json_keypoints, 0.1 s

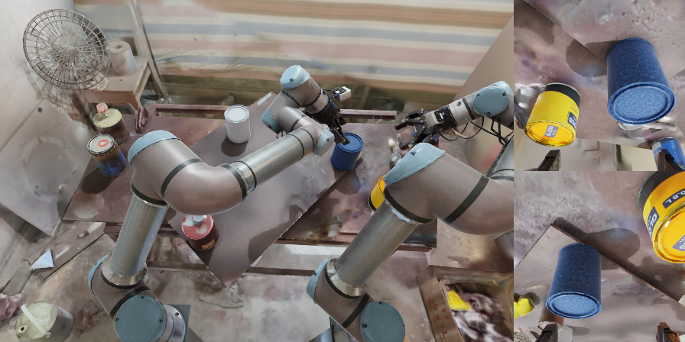R 585 -465 272, 4 71 -70, -100 5 0, 87. L 595 -284 276, -4 -70 -72, 100 -5 -1, 87. Camera -122 34 1061, 57 -1 -82, 2 -100 3
{"right": {"points": [580.3, -550.1, 356.1, 638.7, -467.8, 271.9, 531.6, -462.2, 271.4]}, "left": {"points": [599.9, -200.5, 362.3, 648.7, -286.9, 276.1, 541.6, -281.4, 276.8]}}

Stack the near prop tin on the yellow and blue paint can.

{"right": {"points": [600.6, -536.0, 349.6, 658.1, -453.6, 264.8, 550.8, -449.2, 264.4]}, "left": {"points": [614.3, -189.6, 352.2, 664.3, -275.3, 266.0, 557.0, -271.4, 266.7]}}
